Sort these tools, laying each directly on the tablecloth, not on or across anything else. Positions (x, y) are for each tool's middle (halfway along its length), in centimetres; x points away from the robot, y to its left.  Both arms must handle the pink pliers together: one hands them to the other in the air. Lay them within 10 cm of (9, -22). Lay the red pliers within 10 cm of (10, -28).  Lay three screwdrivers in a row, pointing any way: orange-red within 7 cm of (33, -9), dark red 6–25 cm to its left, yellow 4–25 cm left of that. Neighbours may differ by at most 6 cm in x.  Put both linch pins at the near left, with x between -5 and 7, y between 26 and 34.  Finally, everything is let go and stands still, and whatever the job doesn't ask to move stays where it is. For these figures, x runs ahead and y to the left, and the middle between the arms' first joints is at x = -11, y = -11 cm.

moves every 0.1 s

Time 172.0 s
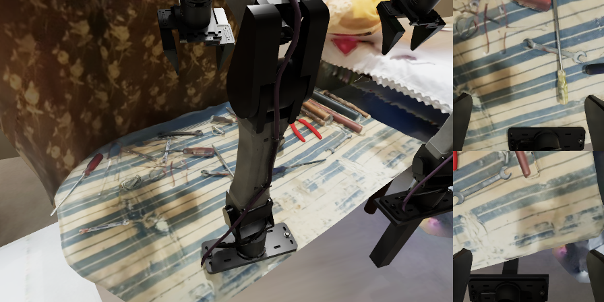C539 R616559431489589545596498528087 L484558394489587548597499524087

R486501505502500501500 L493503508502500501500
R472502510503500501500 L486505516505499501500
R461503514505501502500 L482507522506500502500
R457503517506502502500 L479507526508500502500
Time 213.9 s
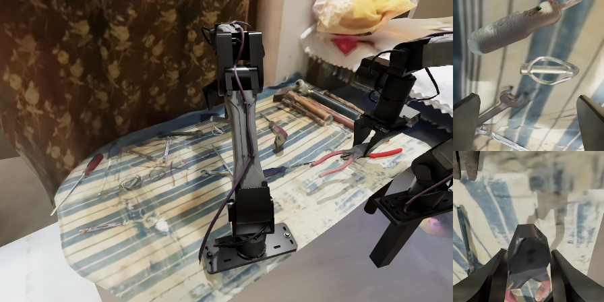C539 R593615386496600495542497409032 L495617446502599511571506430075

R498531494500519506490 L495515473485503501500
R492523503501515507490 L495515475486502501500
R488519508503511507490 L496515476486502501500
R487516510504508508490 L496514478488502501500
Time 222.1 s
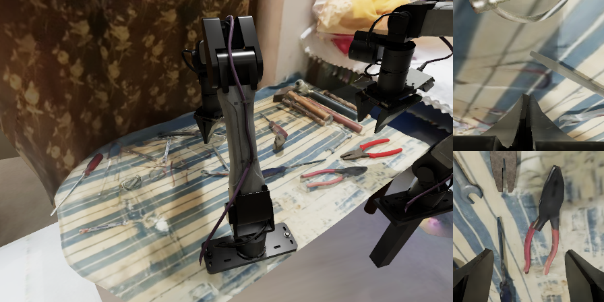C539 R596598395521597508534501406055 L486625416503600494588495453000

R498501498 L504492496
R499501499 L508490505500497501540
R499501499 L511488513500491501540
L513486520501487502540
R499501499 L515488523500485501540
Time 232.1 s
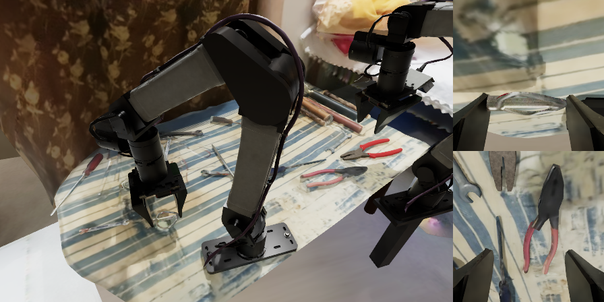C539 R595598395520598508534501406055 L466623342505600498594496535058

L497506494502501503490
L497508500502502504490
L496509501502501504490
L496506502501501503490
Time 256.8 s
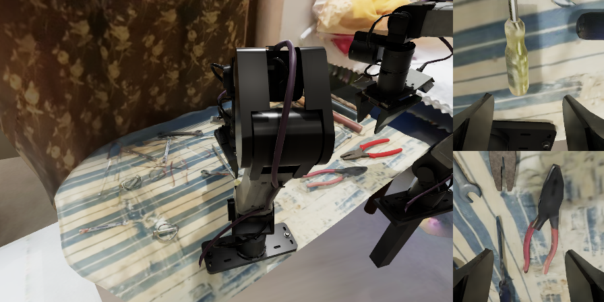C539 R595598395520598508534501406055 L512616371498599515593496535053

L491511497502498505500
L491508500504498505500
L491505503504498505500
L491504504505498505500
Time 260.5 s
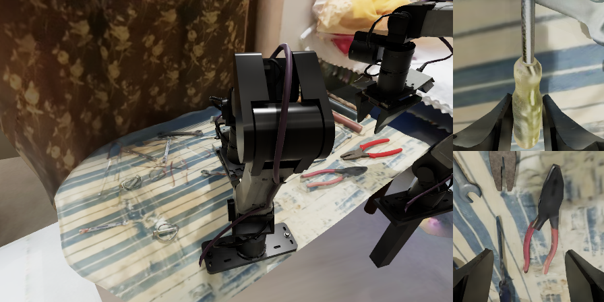C539 R595598395520598508534501406055 L509631370493598517593500536022

L501499501500500500479
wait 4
L500492501
L500485501
L500475502501498500490
L500467501500496499490
L501466507500489499490
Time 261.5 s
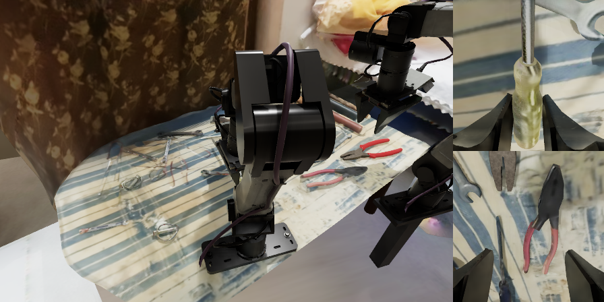C539 R595598395520598508534501406055 L509625372493598518593500537022

L502468512498482498490
L503476518497476498490
L503484522496473498490
L502490524496472499490
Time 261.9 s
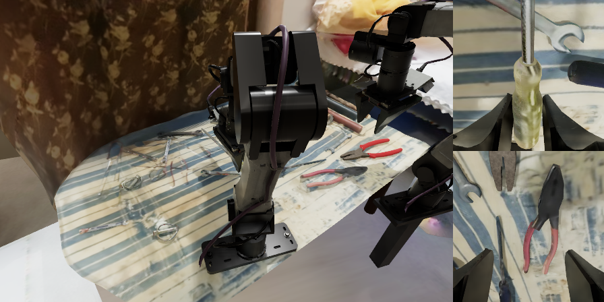C539 R595598395520598508534501406055 L509618380493599516584497555022

L502491527497471500490
L502493529497471501490
L501494530498471501490
L501495530498471501490
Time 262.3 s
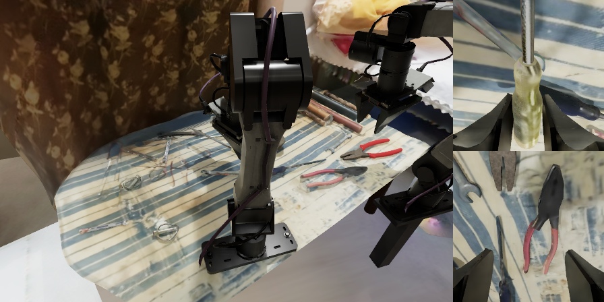C539 R595598395520598508534501406055 L511617391491599511566498575022

L500496530498470502490
L500496530498470503490
L500497529498471503490
L500498527498471503490
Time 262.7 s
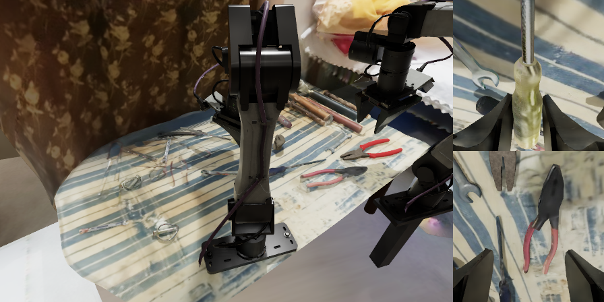C539 R595598395520598508534501406055 L511617403488599508544498590022

L500498526498472503490
L500499524497473504490
L500500522497474504490
L499502520497475504490
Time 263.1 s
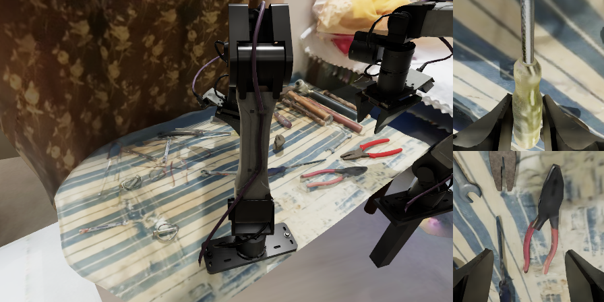C539 R595598395520598508534501406055 L512617414486599505521498598022

L498503517497476504490
L498507513497478504490
L498510510497479505490
L498514503497485504490
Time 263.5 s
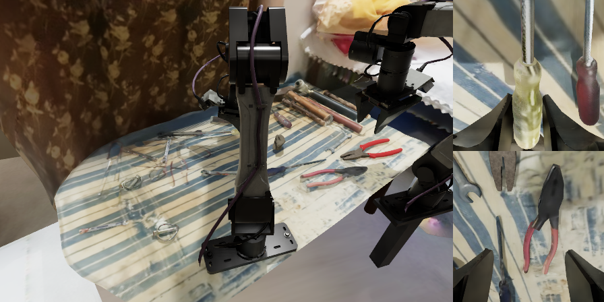C539 R595598395520598508534501406055 L513620420484599502502499600022

L498516499497490504490
L497516497498495503490
L497517496498497503490
L497517495497498503490
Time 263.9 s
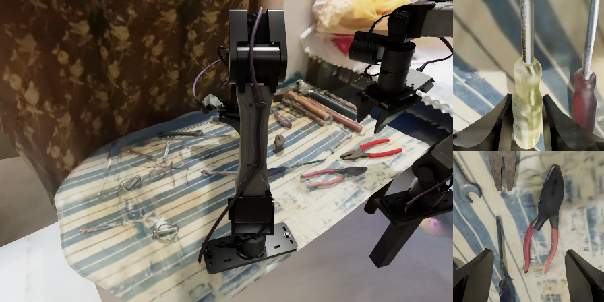C539 R595598395520598508534501406055 L513624421483599500496499600022

L497516495497498503490
L497515495498499503490
L497515494498499503490
L497516494498499503490
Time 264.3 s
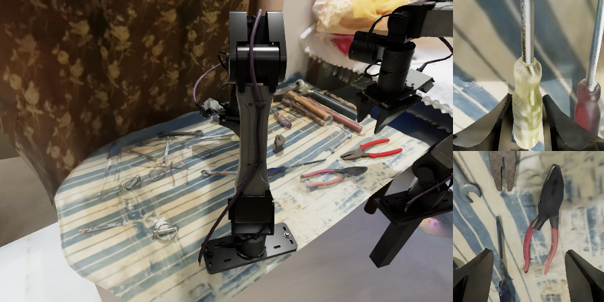C539 R595598395520598508534501406055 L513626421483599500496499600022

L497516495498499503490
L497515495498499503490
L497512495497499503490
L497509494497499503490
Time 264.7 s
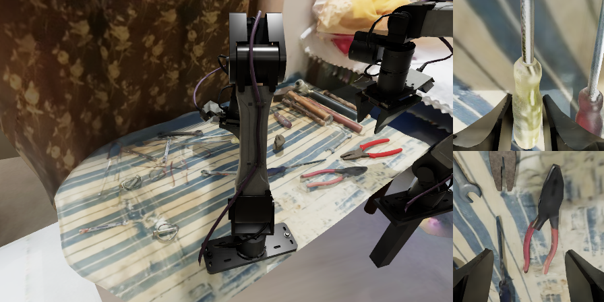C539 R595598395520598508534501406055 L513629421483599500496499600022

L497507494497499503490
L497506494498499503490
L497505494498499503517
L498505494498499503517
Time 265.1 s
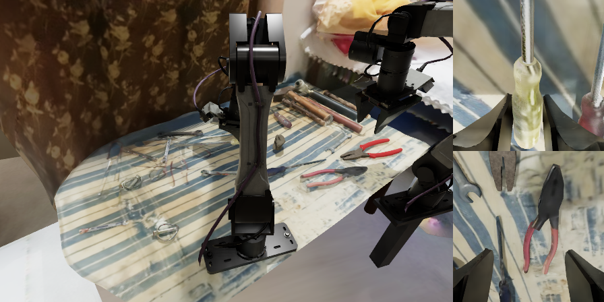C539 R595598395520598508534501406055 L512630420482598500495500600029

L499503496498500502515
L499503497
L499502497
L499502497
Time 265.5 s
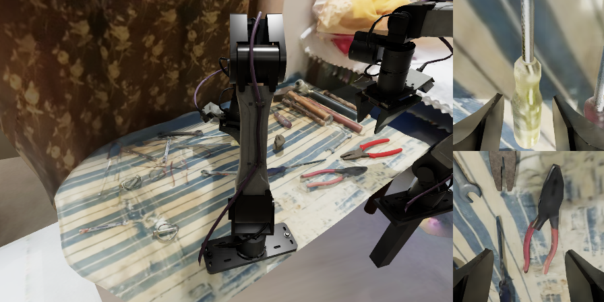C539 R595598395520598508534501406055 L512630420480598499495500600037

L500501498
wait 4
L500485499
L500471499
L487462493500502498500
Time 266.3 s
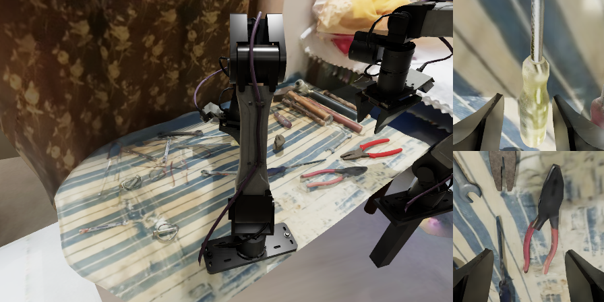C539 R595598395520598508534501406055 L512629419480598496496503600037

L474455489501504497500
L464460481502505496500
L460464479503506495500
L470473481503508495500
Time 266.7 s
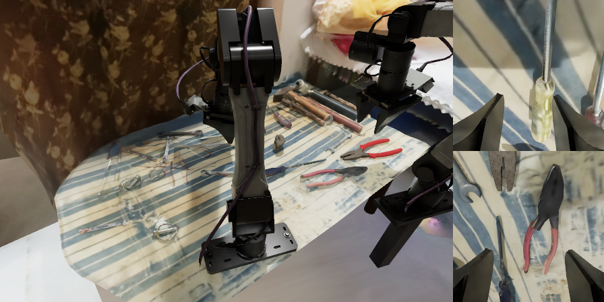C539 R595598395520598508534501406055 L499621415481598497495503600037

L474483478501510494500
L474487477500510493500
L478487481502509494500
L475485482503509494500
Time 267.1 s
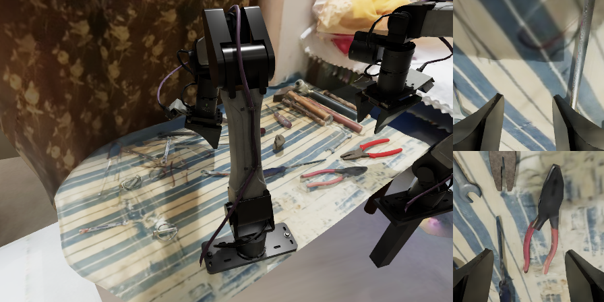C539 R595598395520598508534501406055 L489621408485599493500507600037

L474485483505510494500
L479485488505509495500
L475486487505508496506
L473486488506509496506
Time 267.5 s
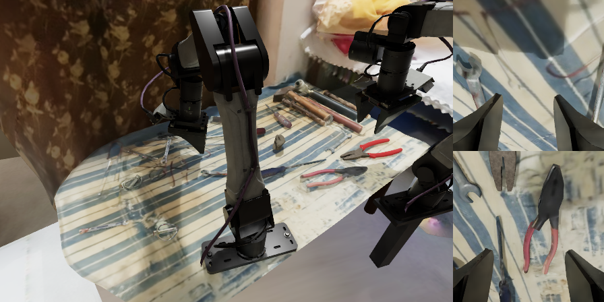C539 R595598395520598508534501406055 L480621402488599492505508600041

L480486492507508496500
L476486490507508496505
L473486490507509496505
L469486488507510496508
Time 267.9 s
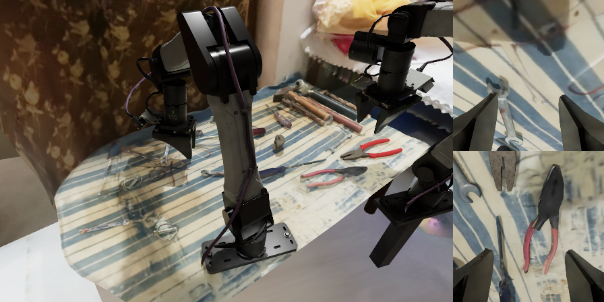C539 R595598395520598508534501406055 L472621396492599492509508599048

L464487488507509497506
L465487491507510497509
L466488493507510497506
L468491493506510496508
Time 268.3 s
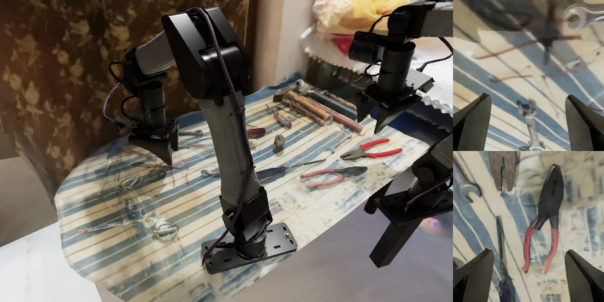C539 R595598395520598508534501406055 L460619390494600495513506599058

L470492491505509495505
L472492491504509495508
L473491491504509495505
L475491491504509496508
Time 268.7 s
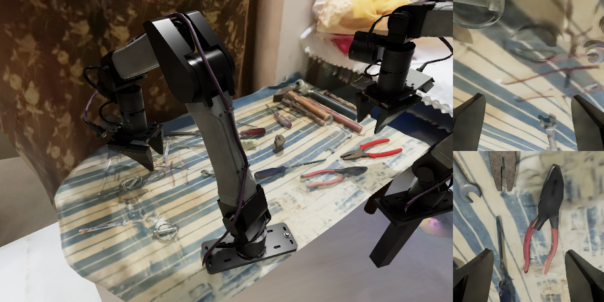C539 R595598395520598508534501406055 L450620386497600496518505598067

L477492491504508496505
L479492491504507496500
L479492492505507496500
L480493493505507496500
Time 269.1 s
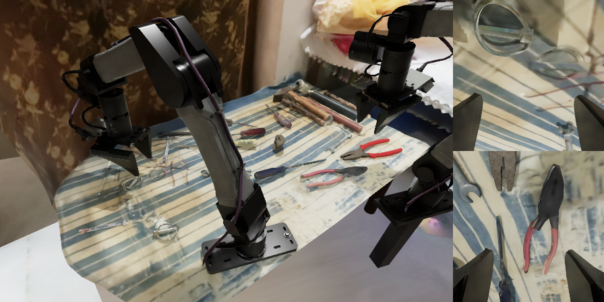C539 R595598395520598508534501406055 L442620381499600496522504598071

L482493495505506496500
L488493498504505497500
L490493499504504497500
L492494500504503498500
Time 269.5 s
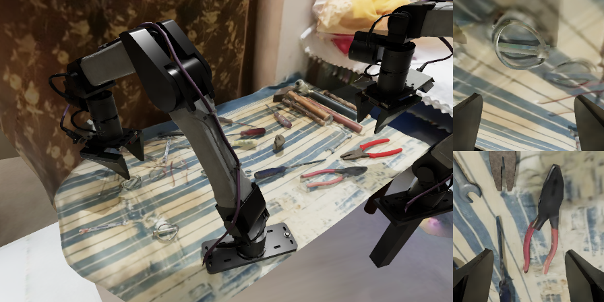C539 R595598395520598508534501406055 L438620379501600496525504597071

L490494500505503498500
L492494500505502498500
L494496502505502499500
L496499503505502499500
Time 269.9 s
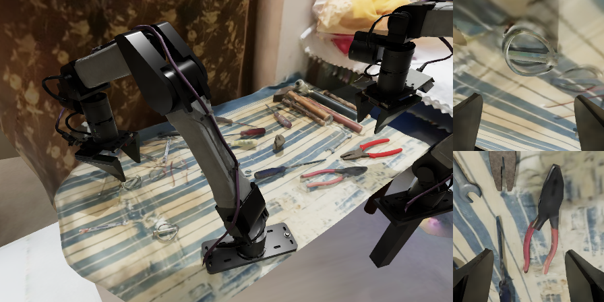C539 R595598395520598508534501406055 L436620378501600496525504597071

L497501505505502499500
L497502505505502499500
L497502505505501499500
L497501505505501499500
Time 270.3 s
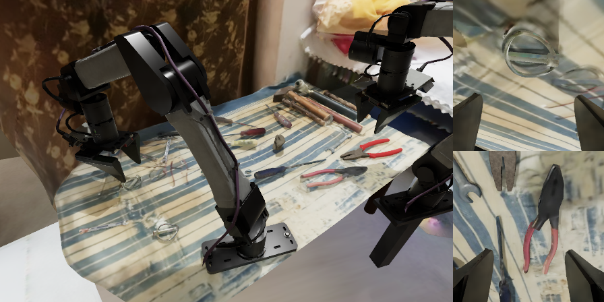C539 R595598395520598508534501406055 L436621378502600496526504597071

L497500505505501500500
L497500505505501500500
L497500505505501500500
L497500505504501500500
L498500504503501500500
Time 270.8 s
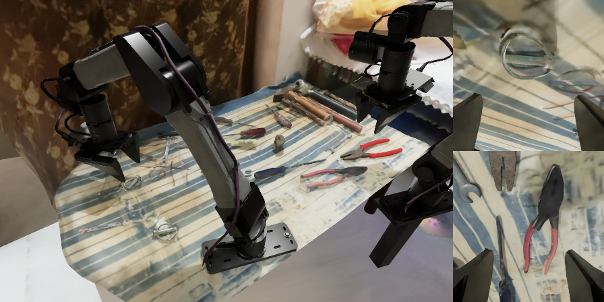C539 R595598395520598508534501406055 L435621378502600499526501596071

L499500503
L499500502
hold
hold
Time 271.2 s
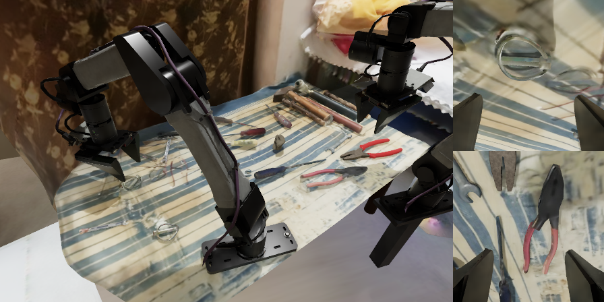C539 R595598395520598508534501406055 L435621379502600500527499596071

hold
L500509498500503500500
L501516497500507500500
L501517496499507500500
L501517497499506500500
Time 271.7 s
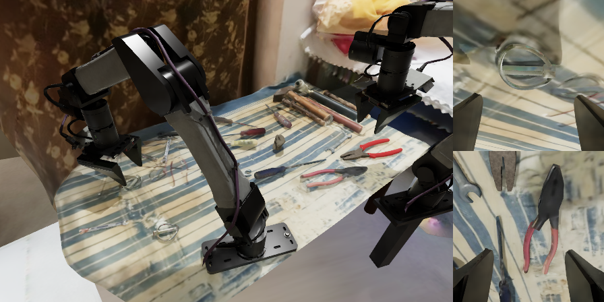C539 R595598395520598508534501406055 L436625378503600500532499595071

L499515499500504501500
L499514499
L500513499
L500511499
